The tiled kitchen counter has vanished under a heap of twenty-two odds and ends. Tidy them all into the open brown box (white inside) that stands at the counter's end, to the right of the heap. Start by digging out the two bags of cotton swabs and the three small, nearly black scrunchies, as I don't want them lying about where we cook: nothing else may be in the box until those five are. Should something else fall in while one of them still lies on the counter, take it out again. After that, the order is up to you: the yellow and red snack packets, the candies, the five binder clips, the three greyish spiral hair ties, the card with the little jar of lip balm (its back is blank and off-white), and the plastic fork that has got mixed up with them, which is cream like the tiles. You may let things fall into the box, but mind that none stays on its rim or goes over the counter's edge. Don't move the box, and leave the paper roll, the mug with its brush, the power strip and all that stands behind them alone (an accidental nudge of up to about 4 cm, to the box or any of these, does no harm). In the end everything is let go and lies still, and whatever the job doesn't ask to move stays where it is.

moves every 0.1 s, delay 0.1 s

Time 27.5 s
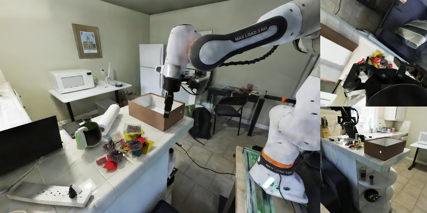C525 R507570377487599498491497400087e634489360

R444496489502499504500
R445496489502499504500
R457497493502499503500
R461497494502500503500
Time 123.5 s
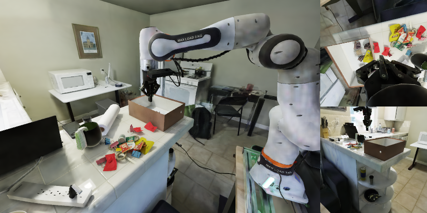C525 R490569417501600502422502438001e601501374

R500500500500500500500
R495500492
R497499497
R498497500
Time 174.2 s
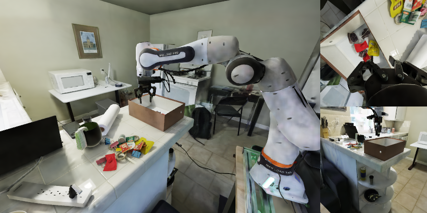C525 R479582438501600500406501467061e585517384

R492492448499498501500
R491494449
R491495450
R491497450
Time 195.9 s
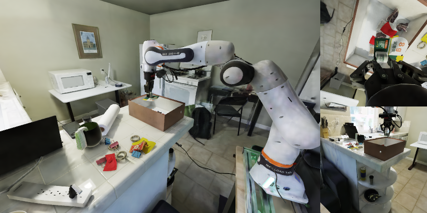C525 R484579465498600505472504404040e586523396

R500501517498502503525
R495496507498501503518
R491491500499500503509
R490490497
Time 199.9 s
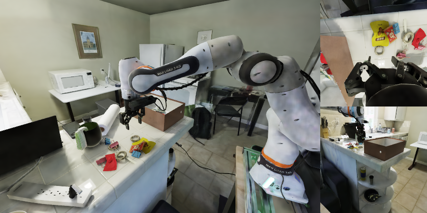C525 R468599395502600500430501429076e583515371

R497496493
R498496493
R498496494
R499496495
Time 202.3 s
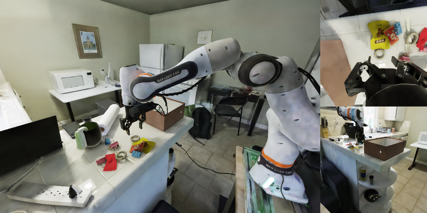C525 R468608393502600499428501431076e582516371

R497525501
R497523501
R497521500
R497518500
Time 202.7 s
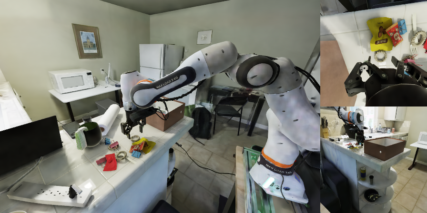C525 R469614393502600499428501431076e581517371

R496516500
R496512500
R496512500
R496513500
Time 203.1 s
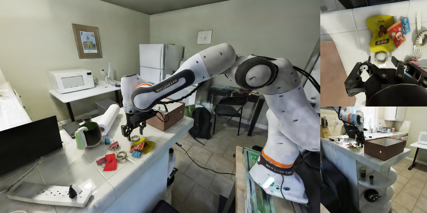C525 R469617393502600499428501431076e581518372

R497512500
R497511500500499501460
R497510500500499501460
R496508500500499501460
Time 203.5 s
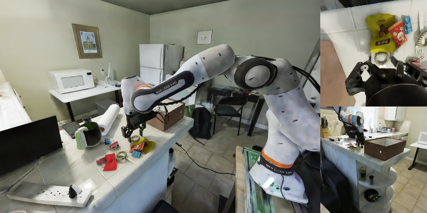C525 R469619393502600499428501431067e580518372

R497507501500499501460
R499509502501499500460
R499509502501498500460
R499509502501498500460
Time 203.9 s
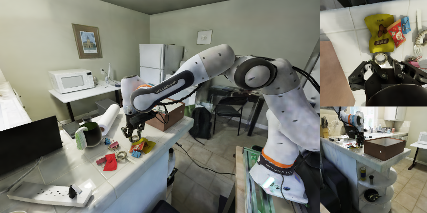C525 R468619393502600498428500431051e580518372

R499509502501498500460
R499509502
R499509502
R499509502
R499509502
R499509502
R499509502
R499501502
R499492502
R499475502
R499458502
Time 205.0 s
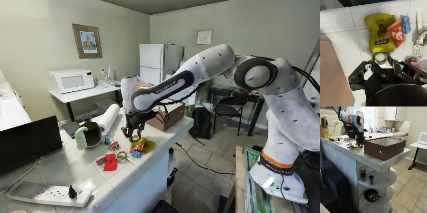C525 R468618393502600498428500431051e580518372

R500438502
R502424501
R505417502500502499490
R507417504500505499490
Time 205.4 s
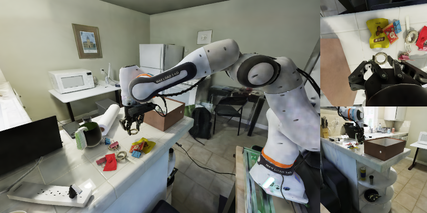C525 R467604393501600499428500431051e582516371

R514431513500509499490
R521444520500512499490
R527462527500514499490
R532473531500515499490
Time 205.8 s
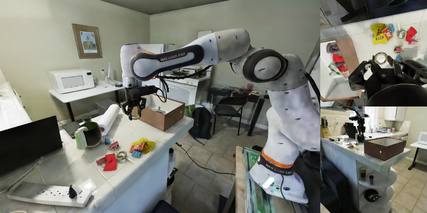C525 R470585398500600499423500436051e587511372

R536480531499515499490
R540483530499515499490
R542484528499515499490
R543484527499516499490
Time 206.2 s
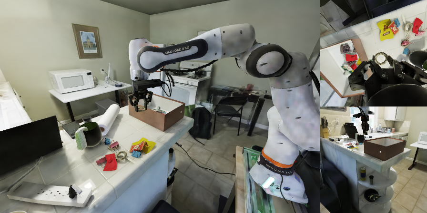C525 R478580410501600500415500447051e592508374

R542486527499516500490
R542489527498515500490
R541493527499515500490
R540497528499515501490
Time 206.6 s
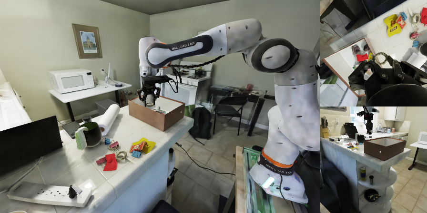C525 R488577421502600499409502460051e598503375

R538501527499514501490
R536503527499513502490
R531504524500511502525
R528504520500510502525
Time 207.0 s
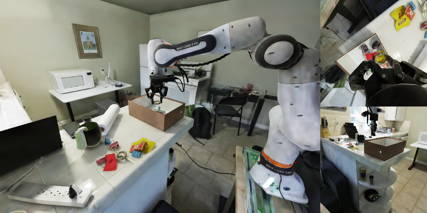C525 R499579431503600499404502471051e603500377

R518500510500507502525
R510495501500505502518
R500493486500505503509
R494493475500505503500
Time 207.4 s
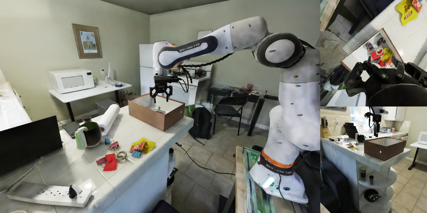C525 R505581437503600498403503477076e605499377

R488494463501507503500
R485495455501508502500
R484495451501509502500
R484496451501510502500
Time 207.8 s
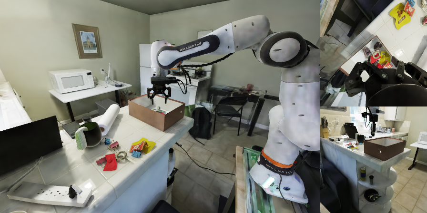C525 R501581428502600498402502483076e606499375

R485497454501511502487
R485499455501511501487
R486500456501512501491
R485502456501512501500
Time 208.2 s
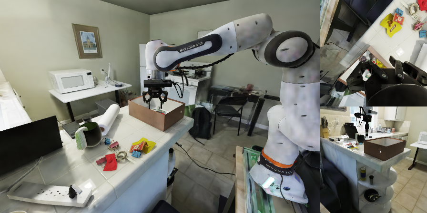C525 R495581414502600497400502492063e605499372

R484505457502512502500
R483507458502512502500
R482510458502512501500
R482512459502512501500
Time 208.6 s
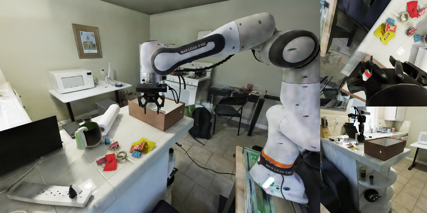C525 R491583400501600497400501503064e604499369

R481514460502512501500
R480515461502512501500
R480516462502512501500
R479516462502512501500
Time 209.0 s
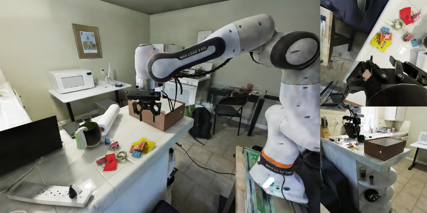C525 R486588388501600497401502514064e601500366

R478515461502512501500
R478514463501511501500
R481508473501508501500
R481506477501507502500
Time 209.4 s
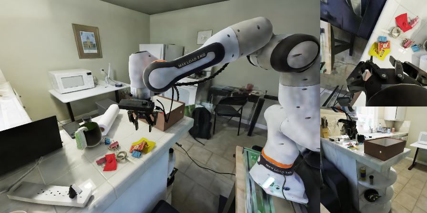C525 R482594376502600497403502524064e597502364

R482504480501506502500
R482503480501506502500
R483503480501505501500
R485501485501504501500
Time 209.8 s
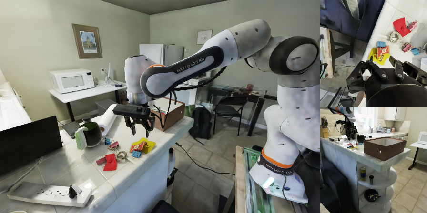C525 R480596371501600498404502528064e595504362

R486500487501504501500
R487500489501503502500
R488499489501503502500
R488499488501503502500
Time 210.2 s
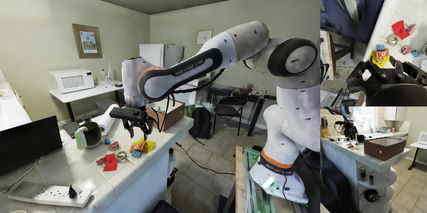C525 R478598368501600498405502530064e593505361

R488500488501503501500
R488500488501503501500
R488499490501503501500
R489498493
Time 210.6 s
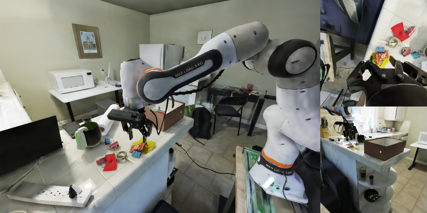C525 R477599365501600498405502532064e593505361

R490497495
R491496496
R492496496
R494496496
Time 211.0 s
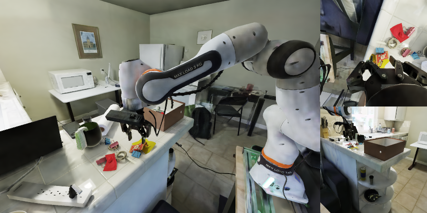C525 R476599364501600498406502533064e592506361

R496498498
hold
hold
R501500502
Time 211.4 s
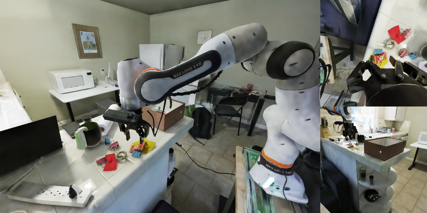C525 R474598363500600498406501534064e591507360

R502500501
R502499501
R502499500
R502499500
R502499500
R502499500
R502499500
hold
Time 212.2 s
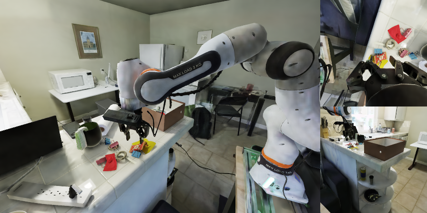C525 R474598364500600499406501534064e591507360

hold
R501512498500500500495
R501524496500500500495
R501535495
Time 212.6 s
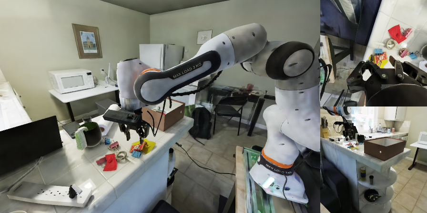C525 R474599364501600499406501534061e590507360

R500541495
R498539496
R498533497500501503500
R498526498500501503500
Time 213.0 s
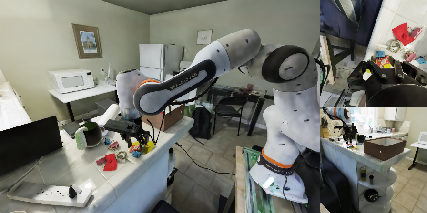C525 R475609362503600499406503534059e588509360

R499520499500501503500
R499517499500501503500
R499514499500500503500
R499513499500500503500
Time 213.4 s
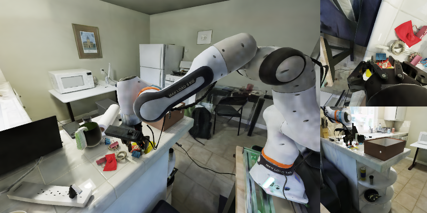C525 R475614362503600499406503534059e586511360

R499513498499500503500
R499514498499500503500
R499512498499500503500
R499510498499500503460
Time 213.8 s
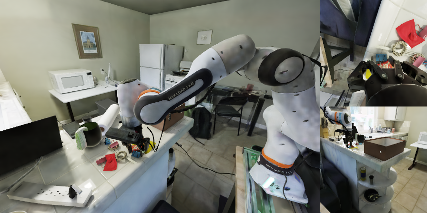C525 R475617362503600499406503534059e586511360

R498508499499500503460
R499507499499500503460
R499507499499500503460
R499507499499500503461
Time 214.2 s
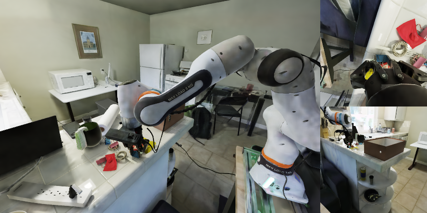C525 R475617362503600499406503534040e586512360

R499507499499500503461
R499507499499500503461
R499507499499500503490
R501507499
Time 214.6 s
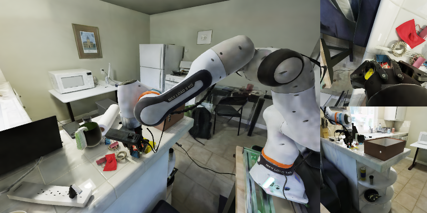C525 R474617362502600499406502534040e586512360

R503507498
R504507498
R504507498
R501502492
